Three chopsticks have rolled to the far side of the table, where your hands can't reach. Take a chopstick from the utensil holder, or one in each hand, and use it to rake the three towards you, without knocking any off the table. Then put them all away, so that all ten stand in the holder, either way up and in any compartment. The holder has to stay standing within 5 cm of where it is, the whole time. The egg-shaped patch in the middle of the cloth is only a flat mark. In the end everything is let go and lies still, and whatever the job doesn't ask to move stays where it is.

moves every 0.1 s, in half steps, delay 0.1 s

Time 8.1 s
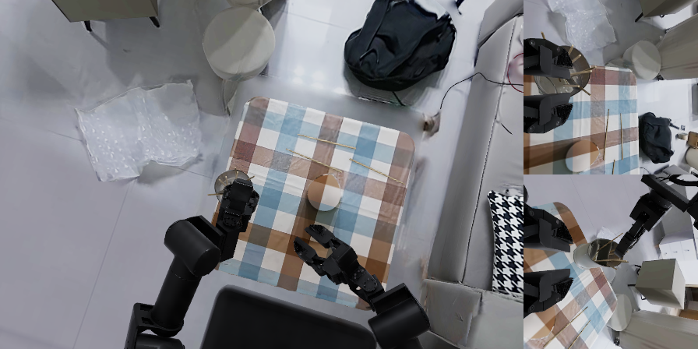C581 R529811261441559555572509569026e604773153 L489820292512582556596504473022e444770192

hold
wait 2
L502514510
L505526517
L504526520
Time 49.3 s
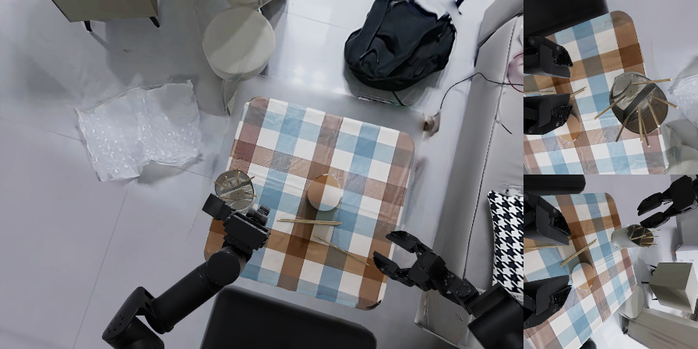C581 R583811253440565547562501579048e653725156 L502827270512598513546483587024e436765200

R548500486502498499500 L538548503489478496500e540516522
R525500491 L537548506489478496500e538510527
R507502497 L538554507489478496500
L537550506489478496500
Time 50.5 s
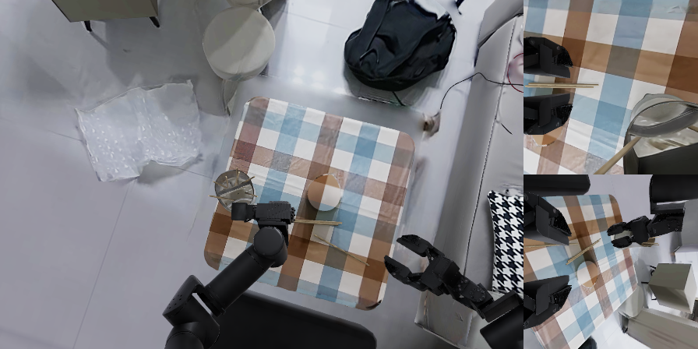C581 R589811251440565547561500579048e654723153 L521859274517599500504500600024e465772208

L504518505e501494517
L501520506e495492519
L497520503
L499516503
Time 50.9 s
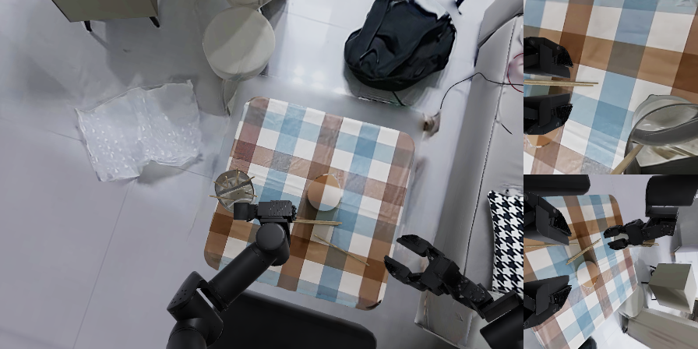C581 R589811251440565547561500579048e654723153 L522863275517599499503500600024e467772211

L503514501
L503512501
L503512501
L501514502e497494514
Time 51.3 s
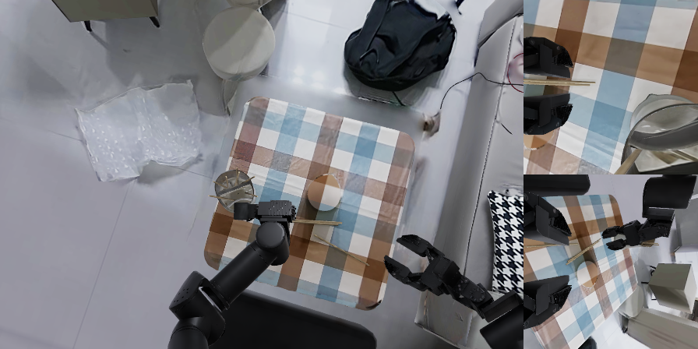C581 R589811251440565547561500579048e654723153 L522866275517599499503500600024e468771212

L501510502e494494516
L496502502
hold
hold
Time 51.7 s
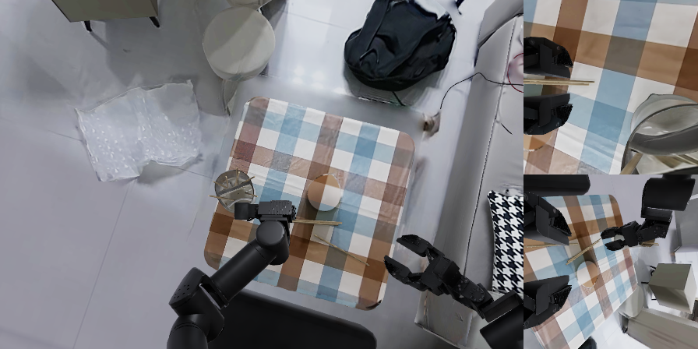C581 R589811251440565547561500579048e654723153 L523867275517598499503500600024e468771213

hold
L503518497
L508532492499502498500
L508532488
L504524494
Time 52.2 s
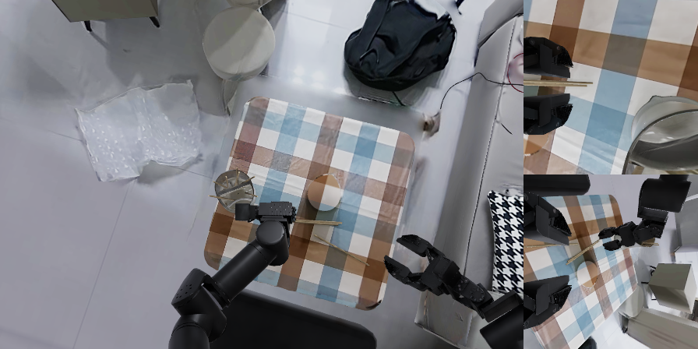C581 R589811251440565547561500579048e654723153 L523871274518598499504500600024e469771213

L506522498
L504518500
L504514498e503494516
L502512499e499492518
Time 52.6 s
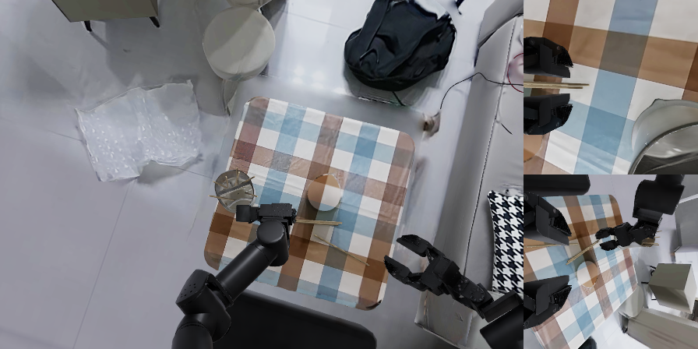C581 R589811251440565547561500579048e654723153 L524876273518598499504501600024e471771214

L498512501
L498512501
L502512499
L504508498500502500483
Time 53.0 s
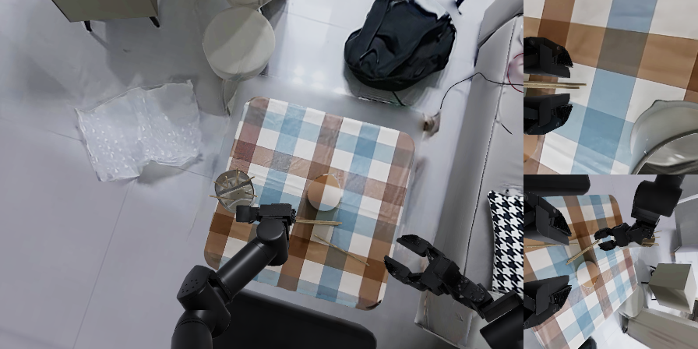C581 R589811251440565547561500579048e654723153 L524878273518598499504501600024e471770216

L502504499500502500483
L503500501499500498487
hold
hold
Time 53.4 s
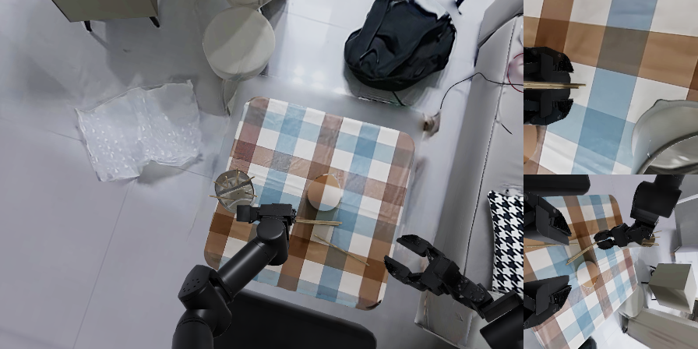C581 R589811251440565547561500579048e654723153 L524879273518598498504501600008e472769216

hold
hold
L500500500500500500492
L500500500500500500492
L500500500500500500492
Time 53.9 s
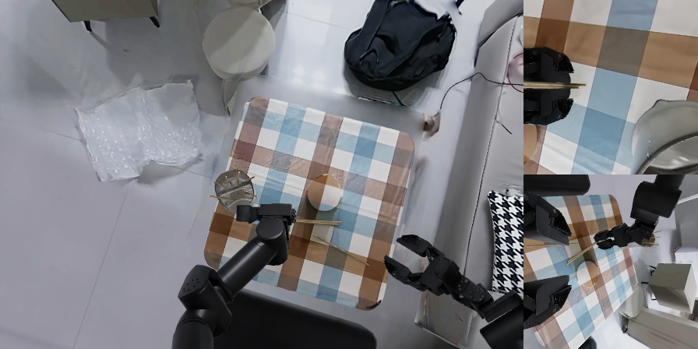C581 R589811251440565547561500579048e654723153 L524879273518598498504501600008e471770216

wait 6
L497468497501502502493
L493434494504504505493
L482424499514514511493
L473428499521522517493
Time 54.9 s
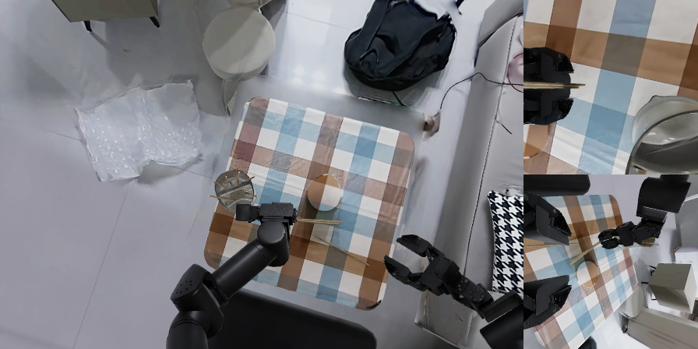C581 R589811251440565547561500579048e654723153 L523870274515599501507498600008e466770215

L470432500523526518493
L471434499521526519493
L470436502522524521493
L473432507524526520493
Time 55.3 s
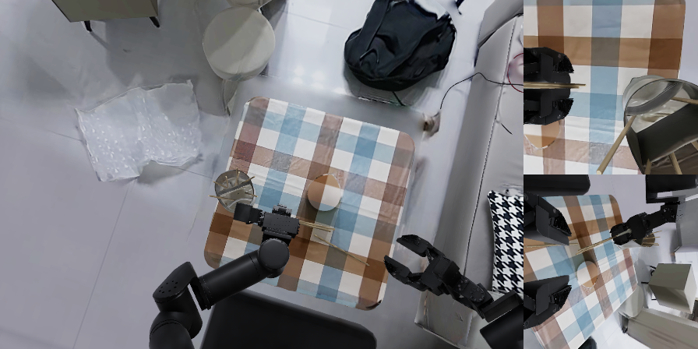C581 R589811251440565547561500579048e654723153 L516855275503599515525485596008e455768215

L471430508523526518493
L471430508523524518493
L471430508524524520493
L473430507524526520493
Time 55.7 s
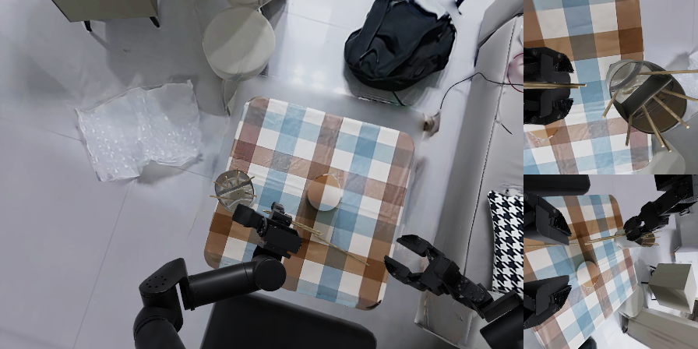C581 R589811251440565547561500579048e654723153 L509839277492594534546473584008e445763218

L471430508523526518493
L471430508523526518493
L471430508523524518493
L470430506522524521493
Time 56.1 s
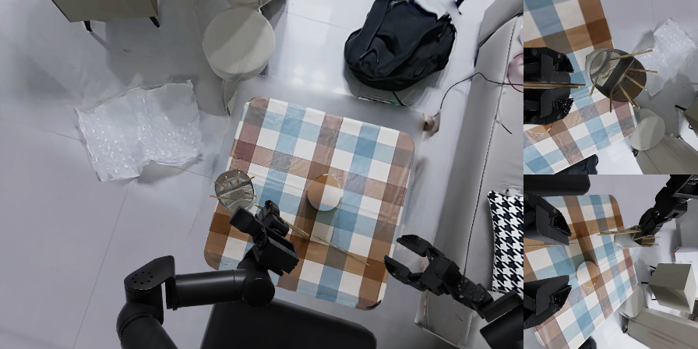C581 R589811251440565547561500579048e654723153 L503826279488586549562468571008e437757220

L470430506522524521493
L471430508523526518493e453470488
L471430508523526518493e450468485
L467432505521524519493
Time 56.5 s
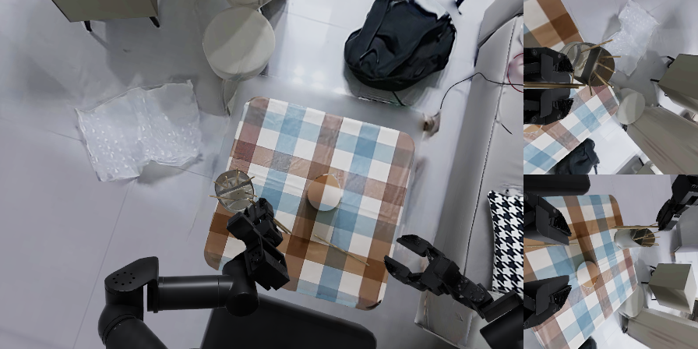C581 R589811251440565547561500579048e654723153 L497811281487574566579468553008e428750220

L470436506521522519493
L472438510524524520493
L473448518524524520493
L471458524522524521493e459458481
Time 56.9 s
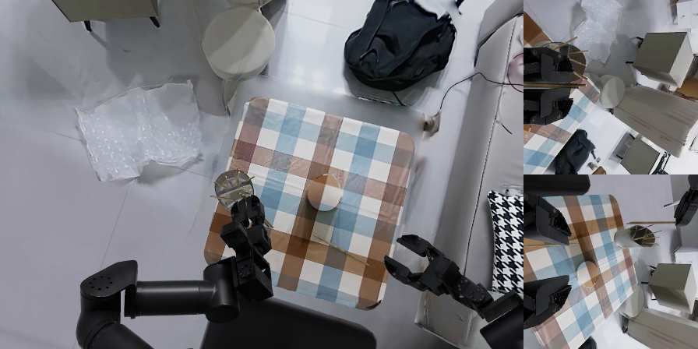C581 R589811251440565547561500579048e654723153 L491798283489560579590473533008e419742218

L472472532521524519493e464462478
L471486534521522517493
L479496522512512512493
L481500517509510511493
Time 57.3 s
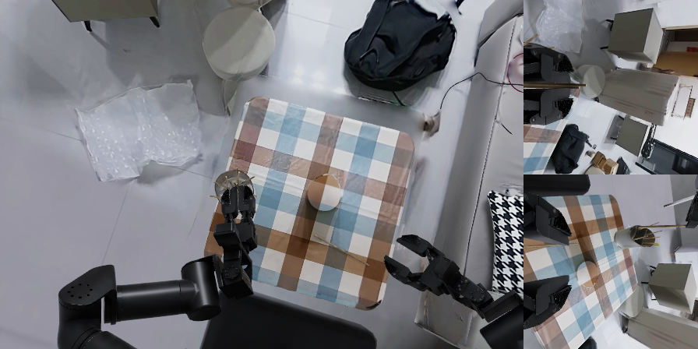C581 R589811251440565547561500579048e654723153 L486792290496546589597481514008e412734216

L487498521511514510493
L483500521511510510493
L487500516510508509493
L493500509507506506493
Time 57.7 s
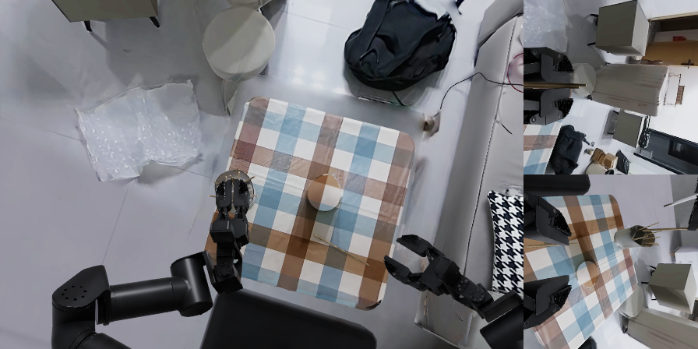C581 R589811251440565547561500579048e654723153 L484791295501538593599487504008e410731215

L492500508504506505493
L494500507504506505493
L491500508505506507493
L493500509505506507493
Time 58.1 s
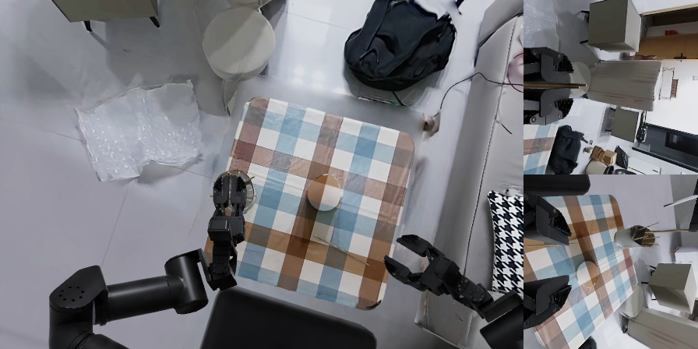C581 R589811251440565547561500579048e654723153 L483791297503535594600490500008e410730215

L493500509504504505493
L498500505
hold
hold
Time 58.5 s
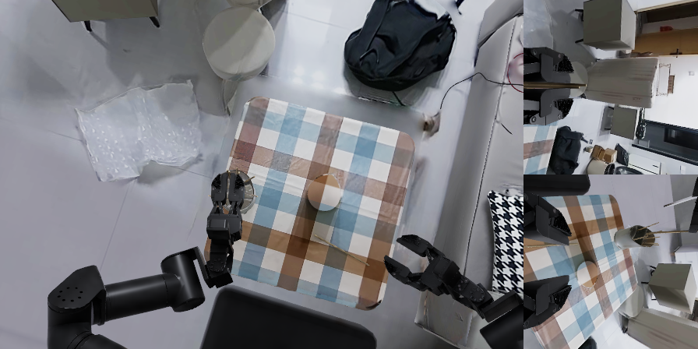C581 R589811251440565547561500579048e654723153 L481791298505533594600493498008e410730215

hold
L504516498504502500493
L508534499507502501493
L508560494
L507566495
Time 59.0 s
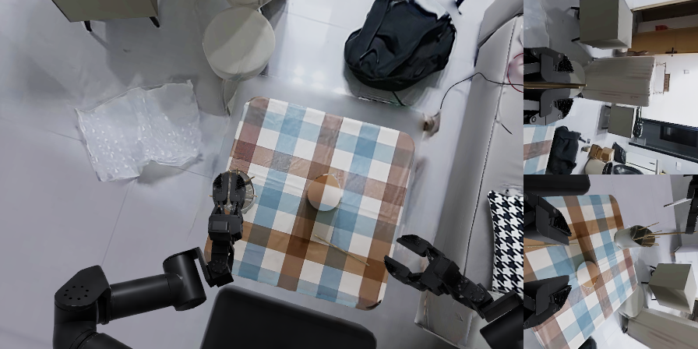C581 R589811251440565547561500579048e654723153 L482795299505530595600493496008e412734215

L504572494
L503574492
L500550491
L501550493
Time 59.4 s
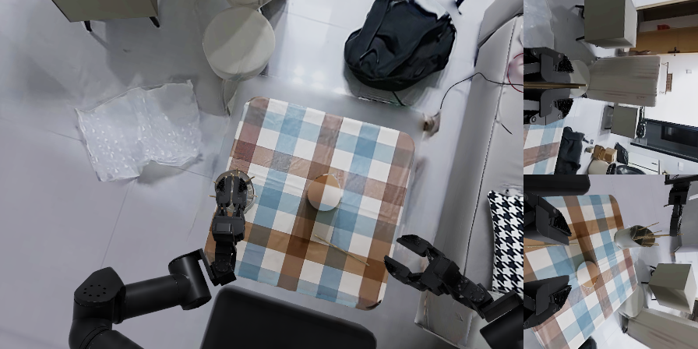C581 R589811251440565547561500579048e654723153 L483808298505530595600494496008e417743214

L505558496
L504558489e526542480
L502548490e522536480
L499540494
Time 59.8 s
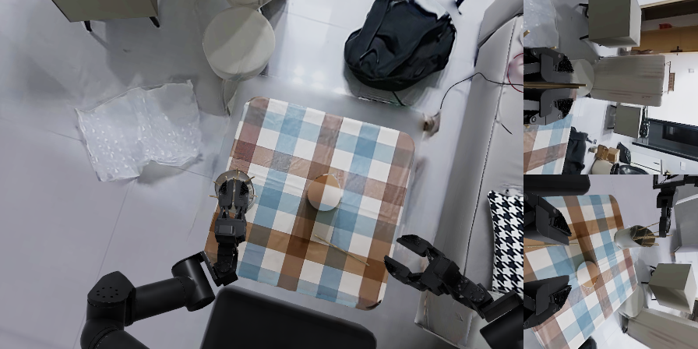C581 R589811251440565547561500579048e654723153 L484819297506530595600494496008e421749212

L500534496
L501522497
L501520497
L501518497
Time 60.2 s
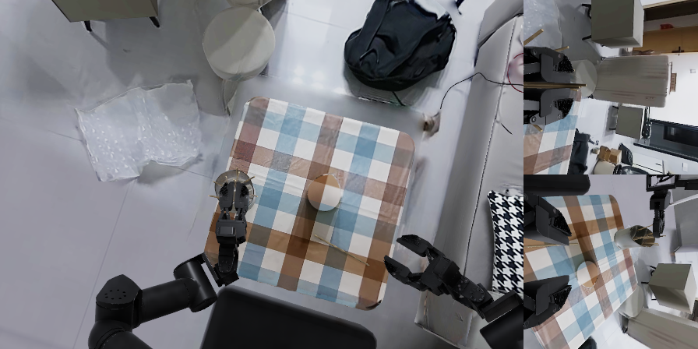C581 R589811251440565547561500579048e654723153 L484824297505530595600494496008e424753210

L502518495
L500516496
L500516496
L501516497
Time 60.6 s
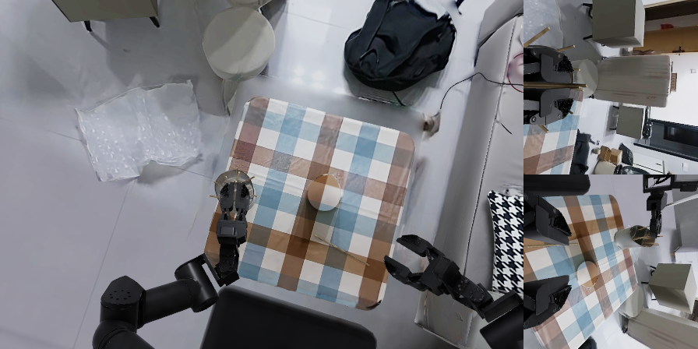C581 R589811251440565547561500579048e654723153 L484827297505530595600494496008e426755209

L501514497
L500510496499498498514
L498506496499498498514
L501504497500500500512
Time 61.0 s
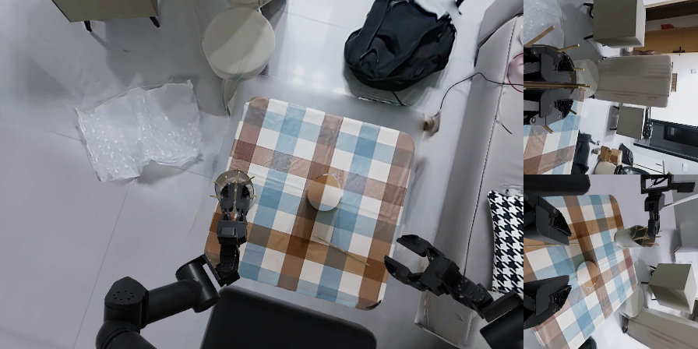C581 R589811251440565547561500579048e654723153 L484829297505530595600493497016e427756209

L499502498500500500506
hold
hold
hold
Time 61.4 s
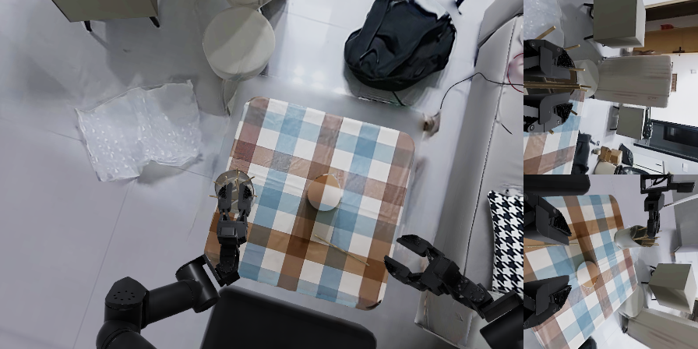C581 R589811251440565547561500579048e654723153 L484830297505530595600493497021e426755209

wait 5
L499474477
L498450455
L513456444487494495500
L531468445476486489500
L544478457472484486500
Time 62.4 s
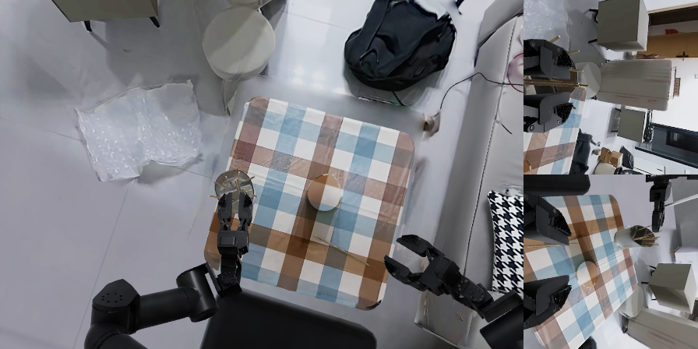C581 R589811251440565547561500579048e654723153 L486822288502535593600490502021e422752208

L544490470471482484500
L545492478473482483500
L549492477471482484500
L549492477471482484500e523522497
